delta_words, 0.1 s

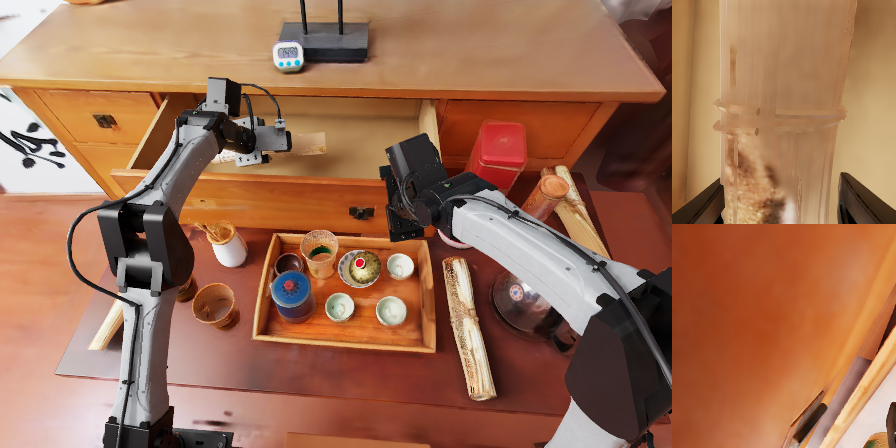R 98 558 429, -16 77 61, 14 63 -76, 94. L -189 594 631, 28 76 58, 9 58 -81, 52. Camera 698, -2 83 56, 100 3 0

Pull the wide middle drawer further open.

R right 9 down 10 near 4 tipnear 1 cw 1 tipright 2 open 1 L right 1 down 29 away 2 tipnear 2 close 11
